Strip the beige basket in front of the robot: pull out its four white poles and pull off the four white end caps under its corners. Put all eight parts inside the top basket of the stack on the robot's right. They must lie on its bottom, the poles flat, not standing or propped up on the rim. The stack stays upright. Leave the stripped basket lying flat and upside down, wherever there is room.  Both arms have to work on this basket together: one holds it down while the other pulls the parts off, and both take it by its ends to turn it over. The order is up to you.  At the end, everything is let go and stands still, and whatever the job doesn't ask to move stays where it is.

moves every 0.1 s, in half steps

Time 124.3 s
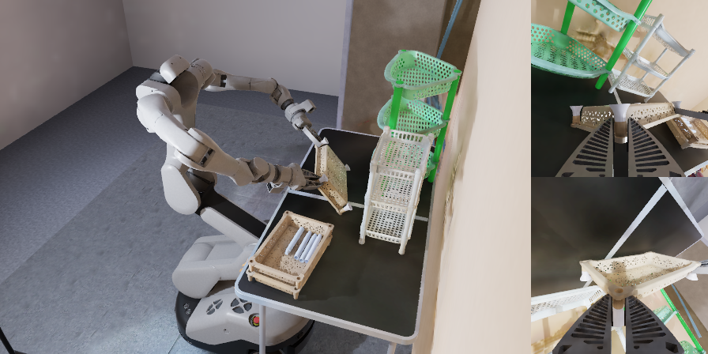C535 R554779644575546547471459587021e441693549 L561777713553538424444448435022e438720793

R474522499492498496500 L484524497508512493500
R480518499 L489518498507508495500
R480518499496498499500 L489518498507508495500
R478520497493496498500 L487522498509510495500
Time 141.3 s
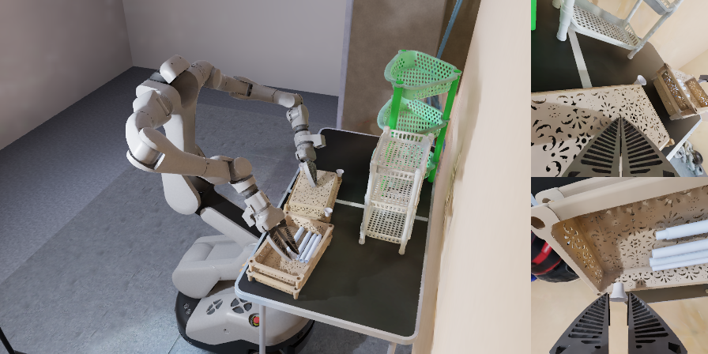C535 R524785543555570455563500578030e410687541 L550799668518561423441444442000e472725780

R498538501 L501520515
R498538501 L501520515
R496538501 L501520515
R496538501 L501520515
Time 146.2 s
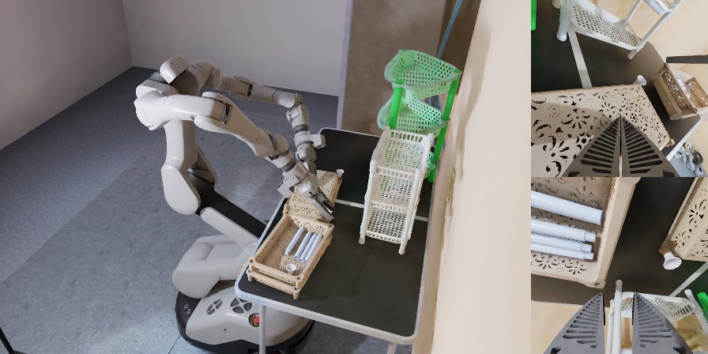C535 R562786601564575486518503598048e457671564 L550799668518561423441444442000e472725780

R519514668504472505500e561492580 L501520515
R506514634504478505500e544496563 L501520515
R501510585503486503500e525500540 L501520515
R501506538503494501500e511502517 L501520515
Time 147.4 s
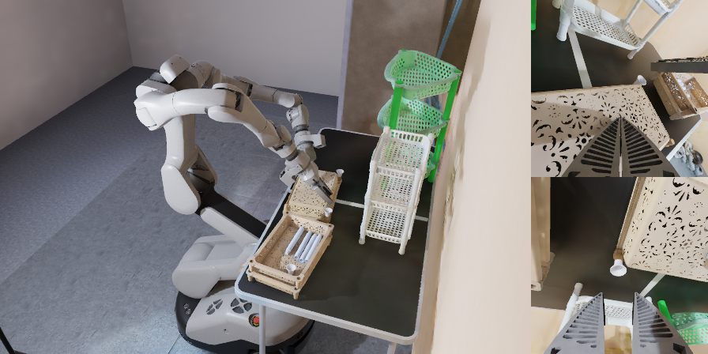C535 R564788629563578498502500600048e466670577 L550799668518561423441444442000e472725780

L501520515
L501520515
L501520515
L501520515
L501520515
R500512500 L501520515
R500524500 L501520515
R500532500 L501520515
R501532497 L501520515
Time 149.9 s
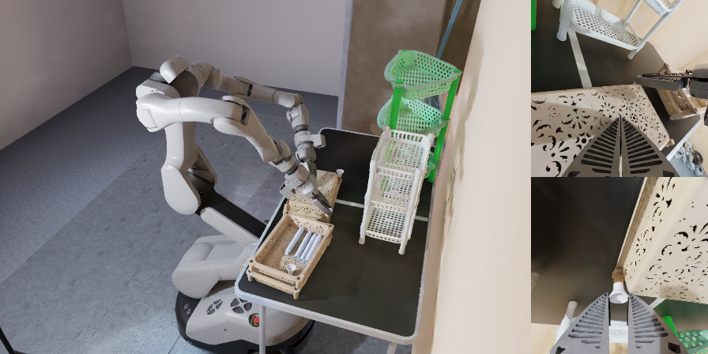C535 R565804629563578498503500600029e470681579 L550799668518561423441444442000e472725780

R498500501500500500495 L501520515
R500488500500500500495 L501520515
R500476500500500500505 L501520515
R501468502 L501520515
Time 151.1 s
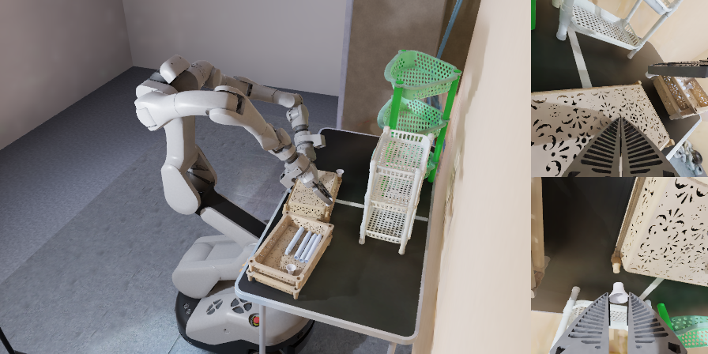C535 R564791629563578499502500600030e467672577 L550800668518561423441444442000e472725780

R502490495 L503520514
R502496495 L503520514
R502496495 L501520515
R502496495 L501520515
R502496495 L503520514
R503496497 L503520514
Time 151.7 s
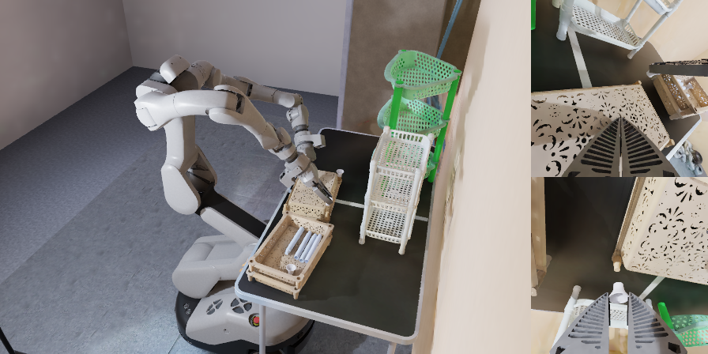C535 R564790629563578498503500600030e467671577 L550800668518561423441444442000e472725780

L501520515
L501520515
L503520514
L503520514
L501520515
L501520515
R502496493500498500500e496496495 L501520515
R509484473499492498500e484490480 L501520515
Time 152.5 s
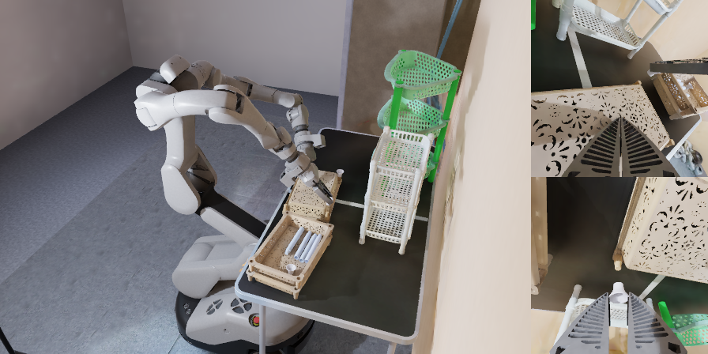C535 R565789628563578499502500600030e466670575 L550799668518561423441444442000e472725780

R518468444497486497500e468482458 L503520514
R517456413494484496500e448476440 L503520514
R507450385494482496500e430474425 L501520515
R484454361494480500500e410474418 L501520515
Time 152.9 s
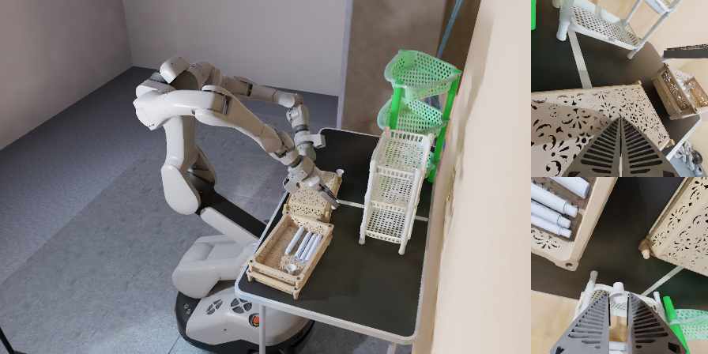C535 R567782614565576504490503599030e458667566 L550799668518561423441444442000e472725780

R454462344492480507500e395480417 L501520515
R425472334491484512500e382490422 L501520515
R400488330495488515500e374502429 L501520515
R376506341496492518500e373514438 L501520515
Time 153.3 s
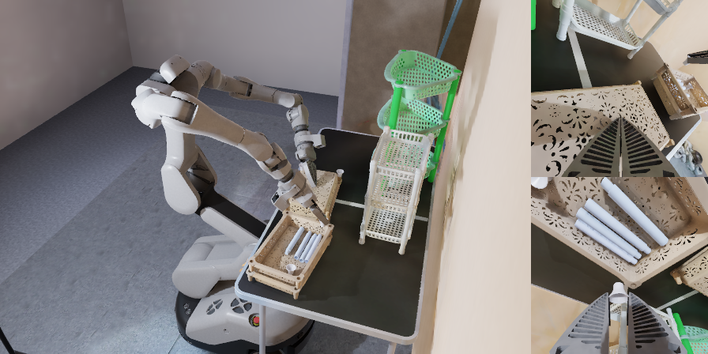C535 R550778578557582507475508597030e433665550 L550799668518561423441444442000e472725780

R361518357499496522500e378526451 L501520515
R357528382502498523500e389536464 L501520515
R364532407506500521500e404540475 L501520515
R382532432507502519500e420538484 L501520515
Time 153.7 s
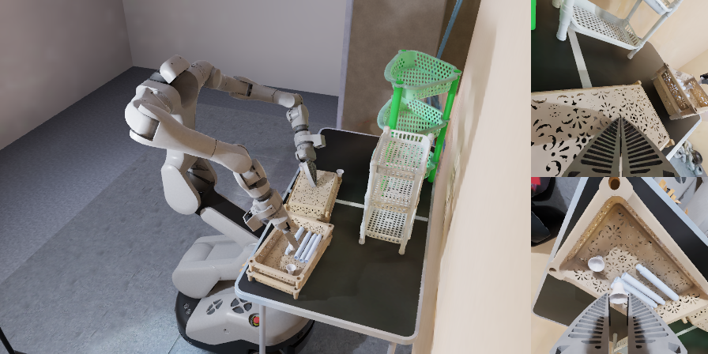C535 R523784556543590509472503596030e413671543 L550799668518561423441444442000e472725780

R410526456505504513500e442532491 L501520515
R445516477503504508500e464520496 L501520515
R477506496e487510498 L501520515
R494502500 L501520515
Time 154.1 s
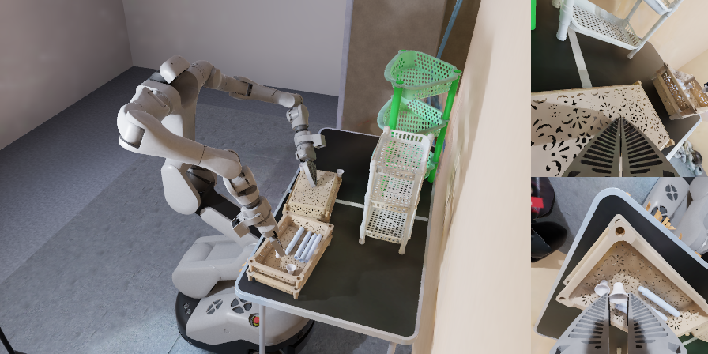C535 R513787551539592510474500597030e406675542 L550799668518561423441444442000e472725780

R496504501 L501520515
R496504501 L501520515
R496504501 L501520515
L501520515
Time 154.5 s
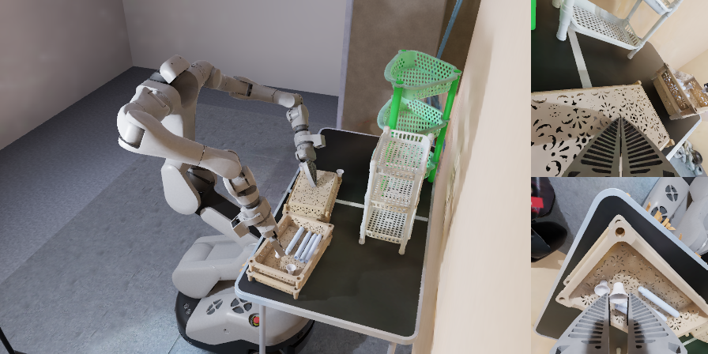C535 R513787551539592510474500597030e406675542 L550799668518561423441444442000e472725780

L501520515
L501520515
L501520515
L501520515
L501520515
L501520515
L501520515
L501520515
R500512500 L501520515
R500524500 L501520515
R502530499 L501520515
R503530497 L501520515
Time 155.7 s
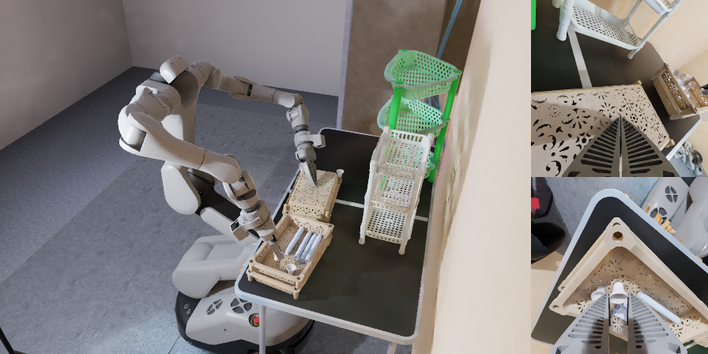C535 R512792552538592511474500596030e407677542 L550799668518561423441444442000e472725780

R503528497e504524499 L501520515
R505524496e503526497 L501520515
R495528498 L501520515
R494526496 L501520515
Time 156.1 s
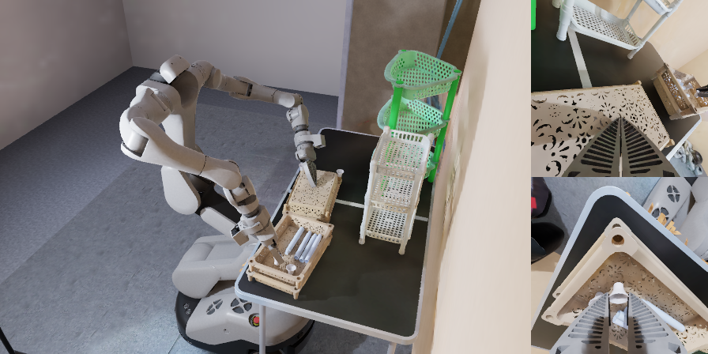C535 R512796552538592511473500596030e407680541 L550799668518561423441444442000e472725780

R503512497 L501520515
R507508495 L501520515
R508508497 L501520515
R505506496500500500514 L501520515
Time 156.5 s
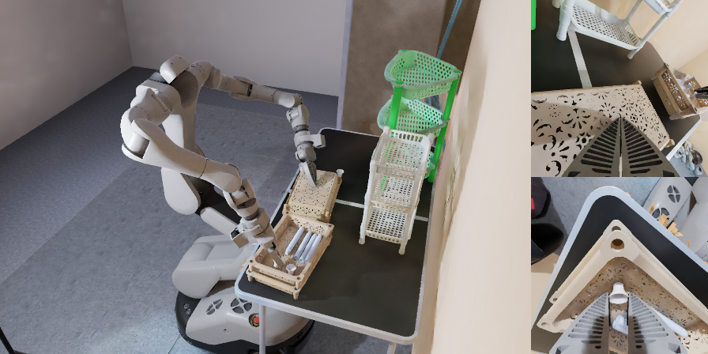C535 R512799552538592511474500596030e407681541 L550799668518561423441444442000e472725780

R505500496500500500514 L501520515
R508496497499500498510 L501520515
R506496500 L501520515
R506496500 L501520515
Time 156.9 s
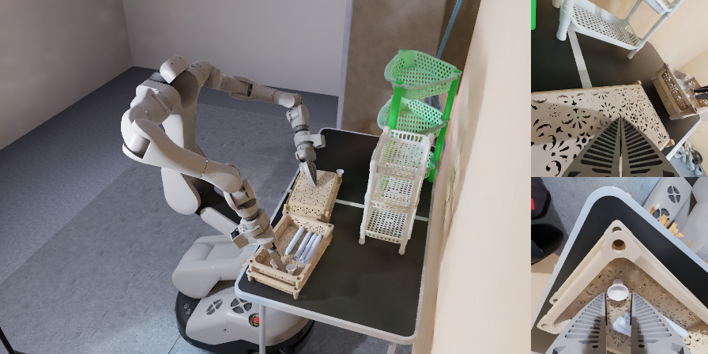C535 R512799552538592511474500596041e408681541 L550799668518561423441444442000e472725780

R506496498 L501520515
R506498498 L501520515
R504486499 L501520515
R502474499 L501520515
R500468500 L501520515
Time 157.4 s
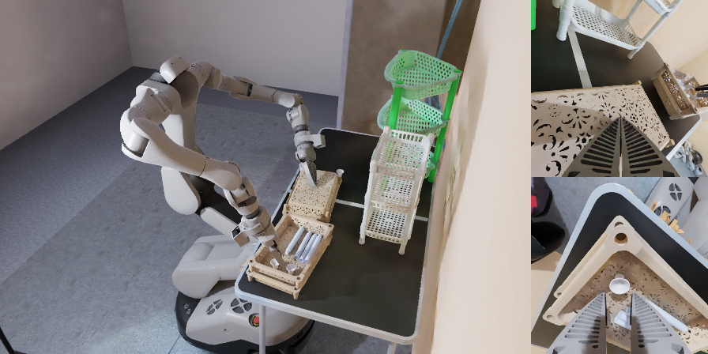C535 R513796551539592510474501596041e407680541 L550799668518561423441444442000e472725780

R496474501 L501520515
R494480502501500502508 L501520515
R495484504501500502508 L501520515
R495492504501500502505 L501520515
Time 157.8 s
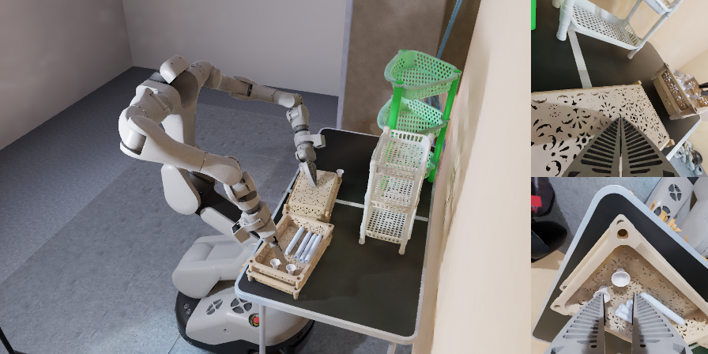C535 R514792551539592510473501596047e407679541 L550799668518561423441444442000e472725780

R495498504 L501520515
R493500505 L501520515
R493500505 L501520515
R494502502 L501520515
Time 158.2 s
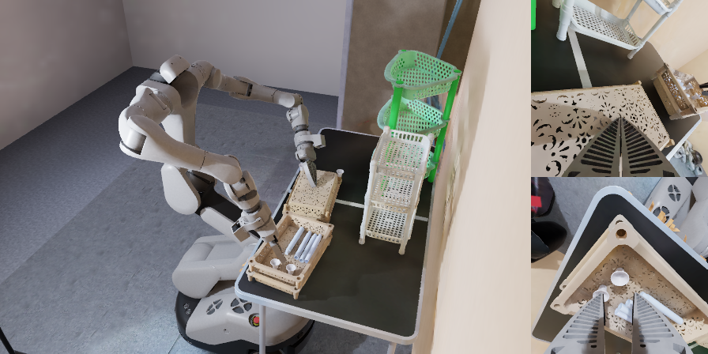C535 R513791551539592510473501596048e407679541 L550799668518561423441444442000e472725780

R496502501 L501520515
L501520515
L501520515
L501520515
L501520515
L501520515
L501520515
L501520515
L504506505
L507490495
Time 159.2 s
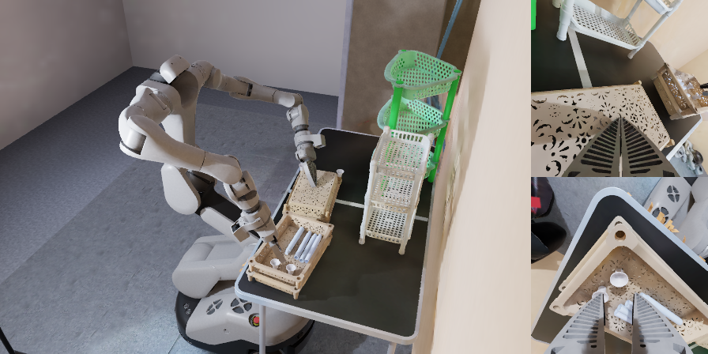C535 R513792552538592510473501596048e406679541 L551799668518562424441445441000e472725780

L506476498
L504464501
L503470508499500503500
L505482515499500504500
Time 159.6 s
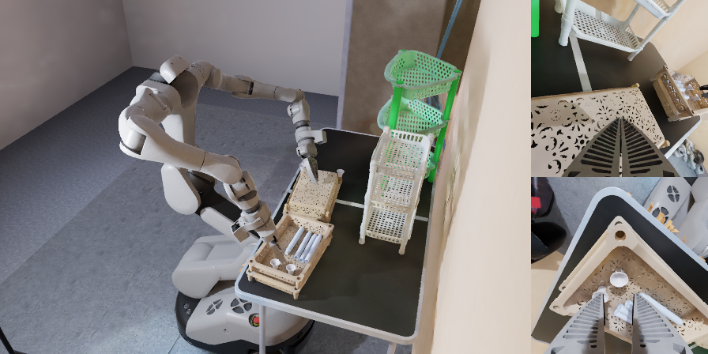C535 R513792552538592510473501596048e406679541 L551795669518564425442445440000e474723780

L512490540498498511500
L520494561495498517500e523452504
L526500571498498518500e528448500
L530492553499496509500
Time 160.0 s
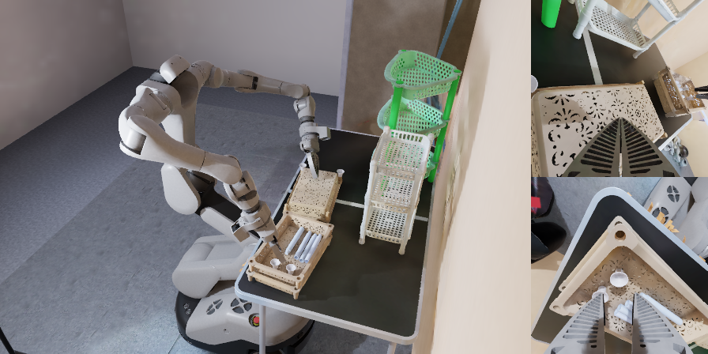C535 R513792552538592510473501596048e406679541 L554794679512563424449438441000e477716780

L527490545500496506500
L515498541499498509500
L520498542499498509500
L518498532
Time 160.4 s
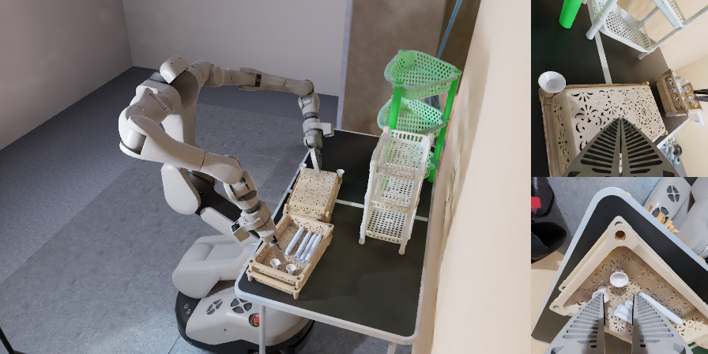C535 R513792552538592510473501596048e406679541 L556794686508563423453435441000e480713779

L516496526499498504500
L510498522
L511498519
L508500516501500502500e509484497
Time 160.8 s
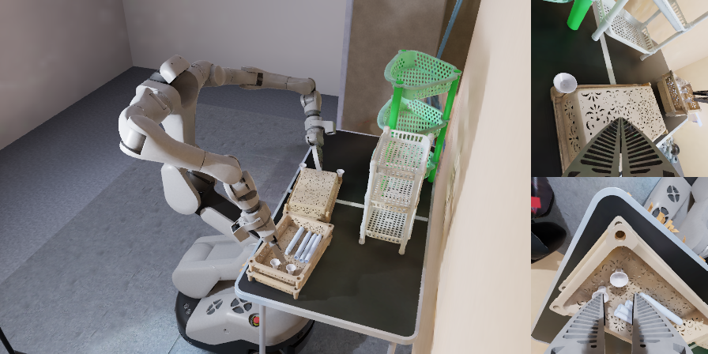C535 R513792552538592510473501596048e406679541 L557794690507564423455433441000e482711778

L507500514499498504500e511484496
L516490513
L513490506
L508496505
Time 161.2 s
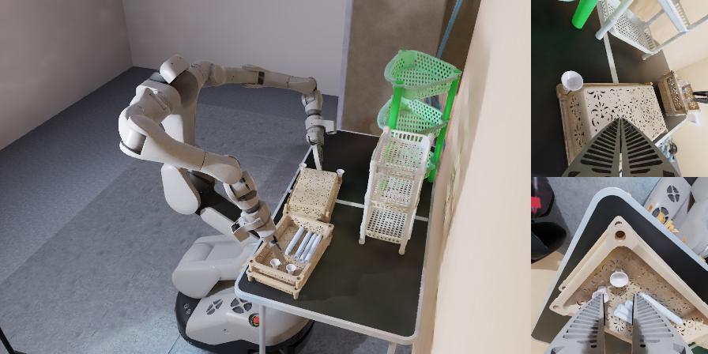C535 R513792552538592510473501596048e406679541 L558794692506564423456432441000e483709778

L506498506
L506500506
L506500504
L506502504
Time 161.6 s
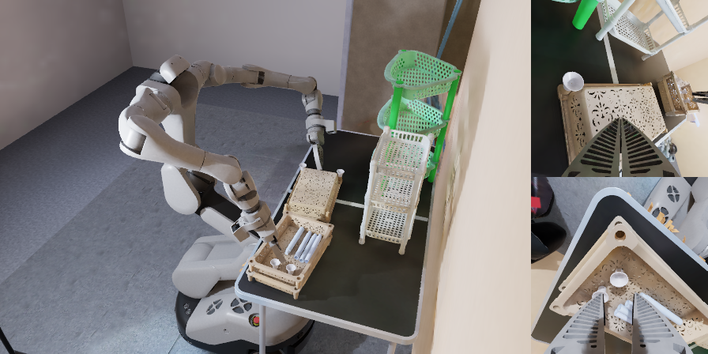C535 R513792552538592510473501596048e406679541 L559793692506563423456432441000e483709778

L505500502
L505500502
L503500501
hold
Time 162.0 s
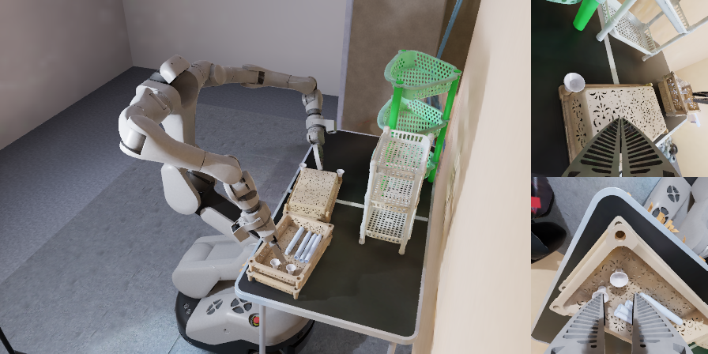C535 R513792552538592510473501596048e406679541 L559794692507563423456432441000e483709778

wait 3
L502504499
L504510501
L503522501
L502526499
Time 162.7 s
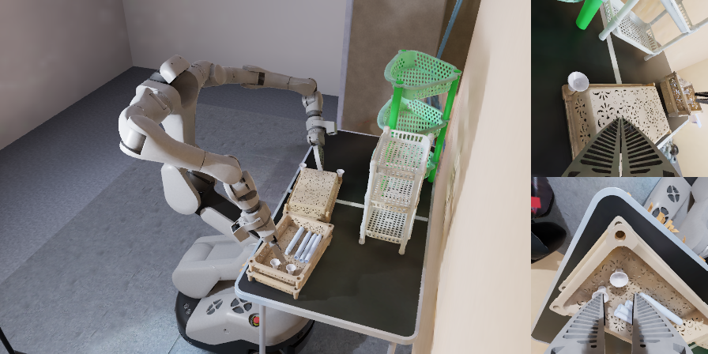C535 R513792552538592510473501596048e406679541 L560796693507563423456433441000e484710777

L500520500
L500516500
L501516502
L501512502
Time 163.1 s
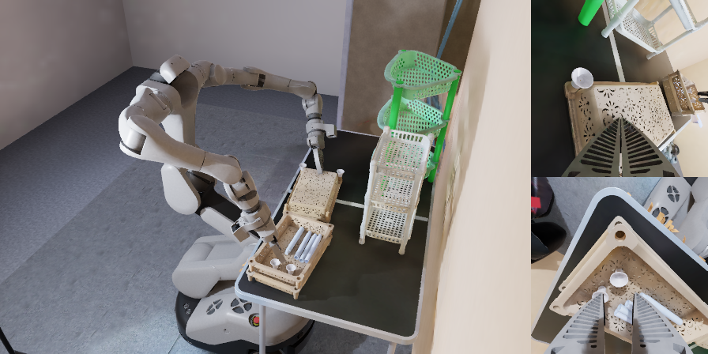C535 R513792552538592510473501596048e406679541 L560799693507563423456432441000e484712777

L499510504
L498512507
L499514509
L498518511
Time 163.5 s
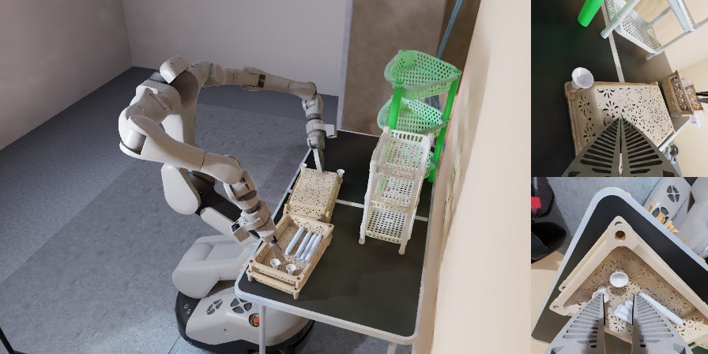C535 R513792552538592510473501596048e406679541 L560799693507562422456432442000e484712777

L497520514
L497522516
L497520514
L497520514505500502500
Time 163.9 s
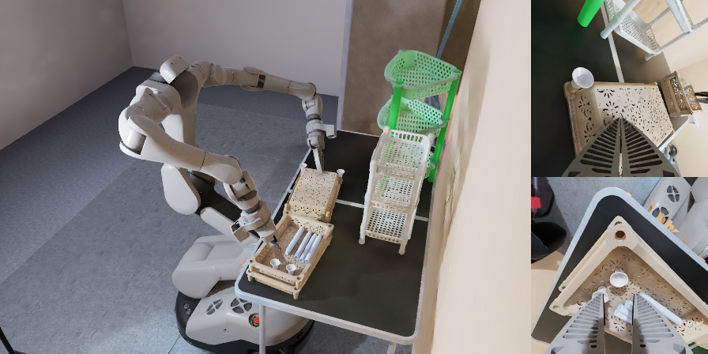C535 R513792552538592510473501596048e406679541 L560799693507561421456431443000e484712776

L497520514505500502500
L497520514507500502500
L497520514507500502500
L497520514507500502500
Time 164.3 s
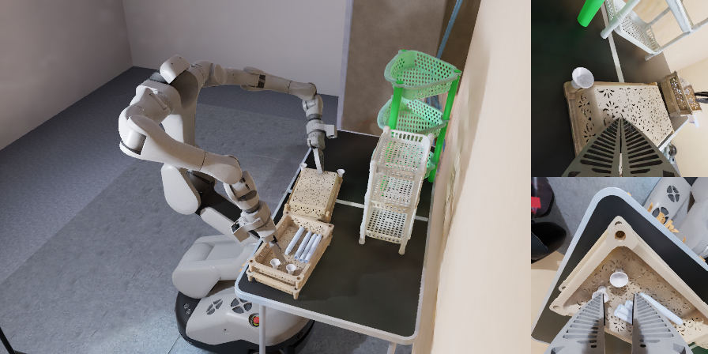C535 R513792552538592510473501596048e407679541 L560800693507561421456431443000e485712776

L497520514507500502500
L496520512
L496520512
L497520514
L497520514
L496520512
L496520512
R507496508500496500500e511494500 L496520512
R528482530496484501500e539478503 L496520512
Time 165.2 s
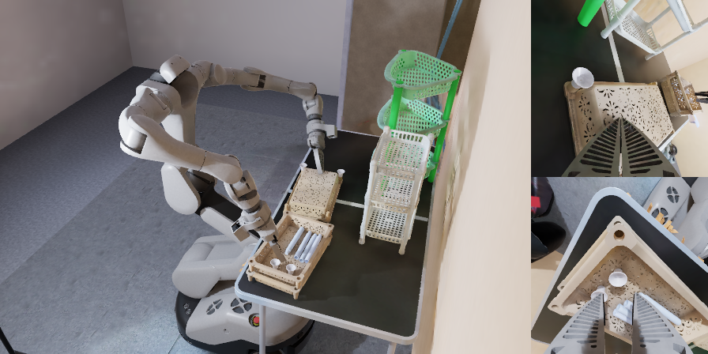C535 R513791552538592510473500596048e407678541 L560800693507561421456431443000e485712776

R555468569491470503500e578458510 L497520514
R569468620489456506500e613450523 L497520514
R559482668491446510500e633452539 L496520512
R539498701494442513500e639464554 L494520513
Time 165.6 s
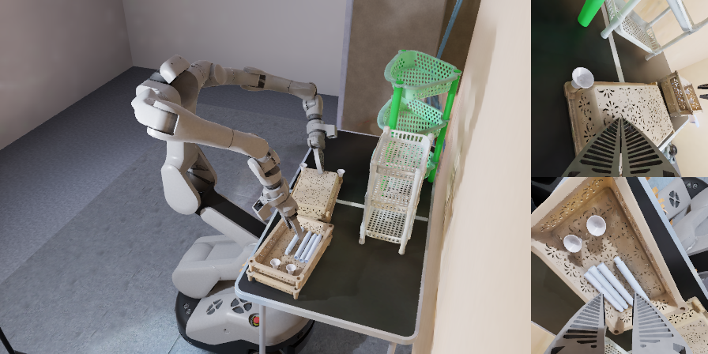C535 R526783574533593515448505585048e426669546 L560800693507561421456431443000e485712776

R515510712498444513500e630478563 L494520513
R495518685500454513500e605492560 L496520512
R488518626502470510500e567500544 L496520512
R490514555500488506500e531502521 L494520513
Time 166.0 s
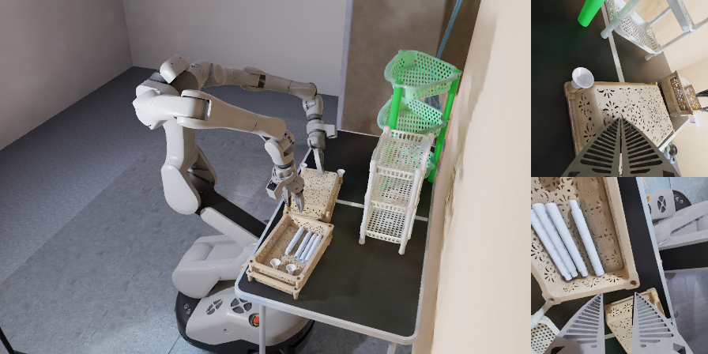C535 R528785609520595523423500564048e447666556 L560800693507561421456431443000e485712776

R495508515 L494520513
R499502503 L496520512
L496520512
L494520513
L494520513
L494520513
L496520512
L496520512
L494520513
L494520513
L494520513
L494520513
L494520513
R515504507501500497500e508506504 L494520513
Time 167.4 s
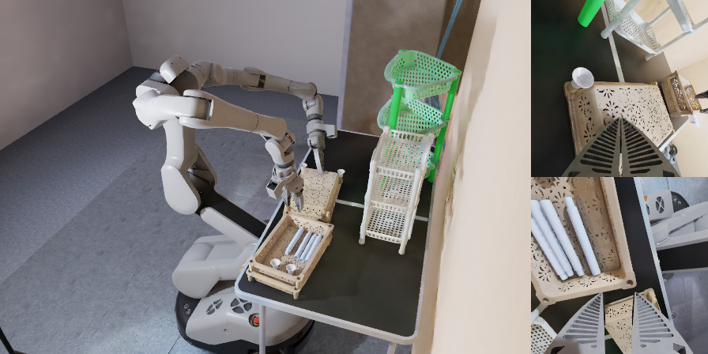C535 R528785610519596523423500564048e449667558 L560800693507561421456431443000e485712776

R558514530500498489500e530520519 L494520513
R611526570503498480500e561542539 L496520512
R647540623508498474500e585568565 L494520513
R664548675513500472500e598594588 L494520513
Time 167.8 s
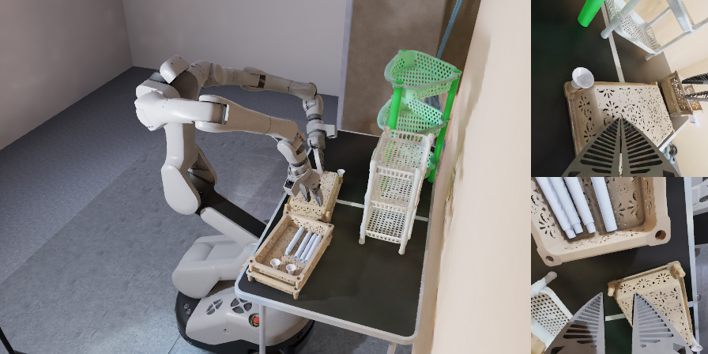C535 R553789626534591525424511564048e460676567 L560800693507561421456431443000e485712776

R657550722521504471500e594618611 L494520513
R637546752530508470500e575632624 L494520513
R603538760535514474500e552636632 L496520512
R573526746538518482500e529628632 L494520513
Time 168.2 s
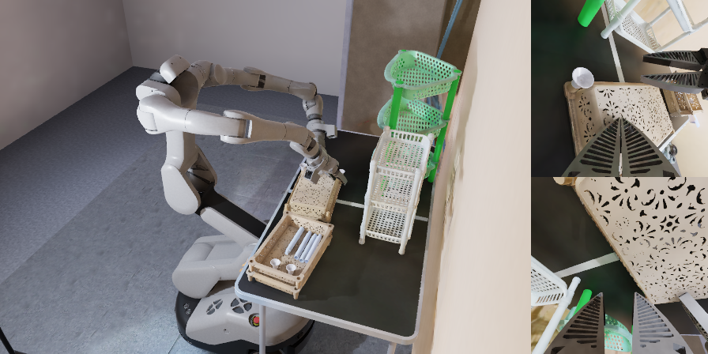C535 R581794673554575538433512573048e474699589 L560800693507561421456431443000e485712776

R543520706537520491500e510610622 L494520513
R521514652530518495500e497584597 L494520513
R506510593518512498500e493552562 L494520513
R499508543508506499500e496522529 L494520513
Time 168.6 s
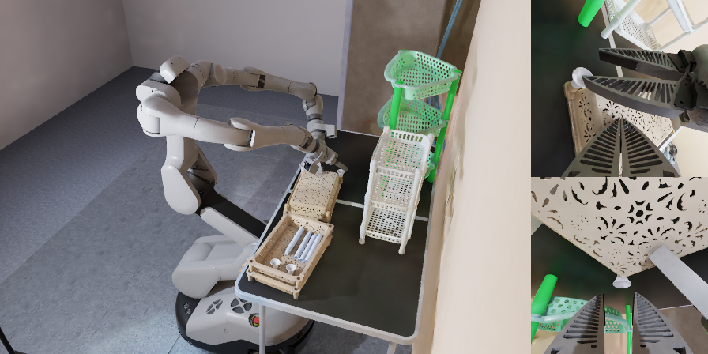C535 R586796699561566543441501581048e474714606 L560800693507561421456431443000e485712776

R500502513 L496520512
L496520512
L494520513
L494520513
L494520513
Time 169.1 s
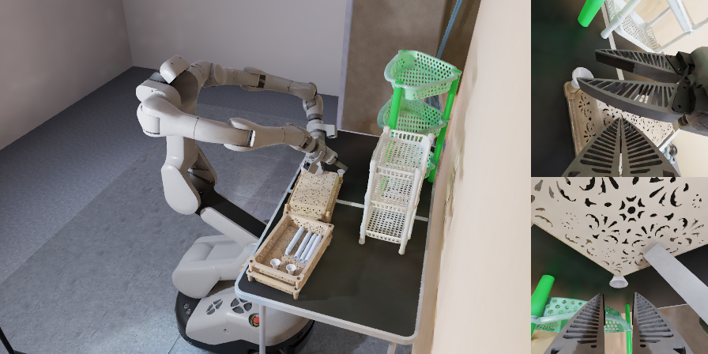C535 R586796700562566544442500581048e474714607 L560800693507561421456431443000e485712776

L494520513
L494520513
L494520513
L494520513
L494520513
L494520513
L494520513
L494520513
R500512500 L494520513
R501524502 L494520513
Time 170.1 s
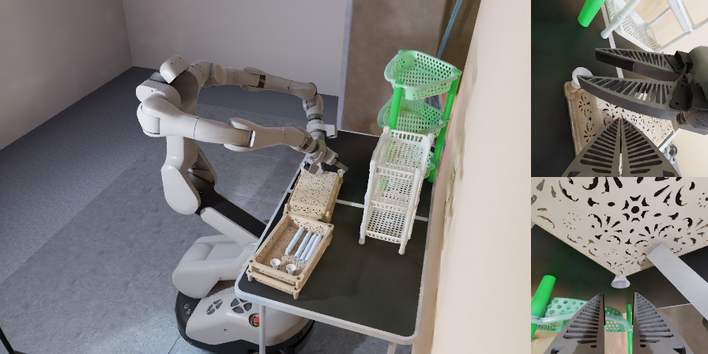C535 R586797699562565543442501582048e474715607 L560800693507561421456431443000e485712776

R498532505 L494520513
R498532505 L494520513
R498532505 L494520513
R498520505 L494520513
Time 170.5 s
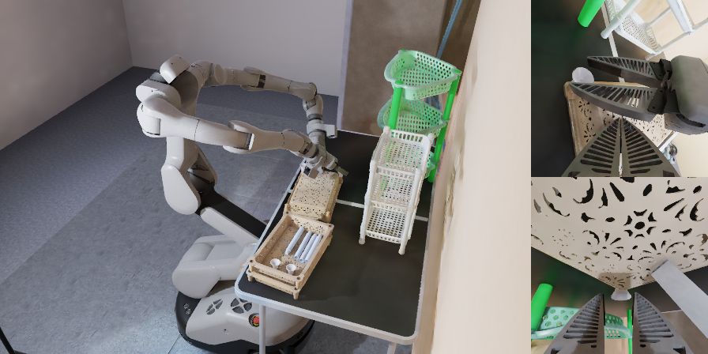C535 R587803699562565543443500582048e473718609 L560800693507561421456431443000e485712776

R498510505501498502495 L494520513
R497502503500498500495 L494520513
R496502501498498501490 L494520513
R496504501498500501490 L494520513
